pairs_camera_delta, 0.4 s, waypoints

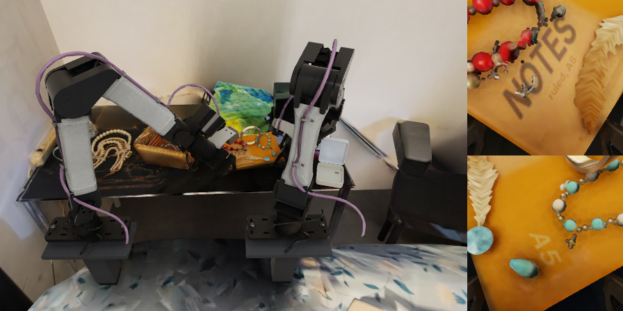R 144 -2 998, -60 46 65, 31 -62 72, 82. L -31 20 979, 45 33 83, 68 47 -56, 80. Camera 713, -1 -75 -66

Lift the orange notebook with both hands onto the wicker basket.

R: position x=-26 y=-30 z=-43 rotation rx=-1.6 ry=-5.9 rz=+4.4 grip=-2 | L: position x=+22 y=-50 z=-42 rotation rx=+2.2 ry=+3.5 rz=-2.1 grip=-1
